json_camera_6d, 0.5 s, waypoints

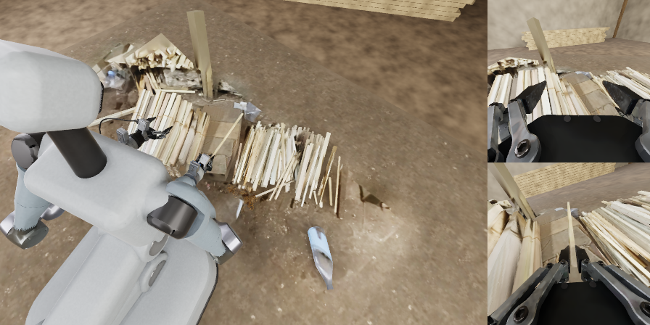R -169 -38 1320, 35 -50 80, 88 46 -10, 12. L -382 -196 1157, 51 -58 63, 85 47 -25, 101. Camera 1290, 0 -51 -86
{"right": {"position": [-0.169, -0.038, 1.320], "rotation": [0.319, -0.736, -0.597, 0.882, 0.461, -0.098], "gripper": 0.012}, "left": {"position": [-0.382, -0.196, 1.157], "rotation": [0.151, -0.663, -0.733, 0.845, 0.471, -0.252], "gripper": 0.101}}

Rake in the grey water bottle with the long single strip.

{"right": {"position": [-0.211, -0.022, 1.360], "rotation": [0.129, -0.779, -0.614, 0.957, 0.260, -0.129], "gripper": 0.000}, "left": {"position": [-0.382, -0.196, 1.157], "rotation": [0.151, -0.663, -0.733, 0.845, 0.471, -0.252], "gripper": 0.101}}
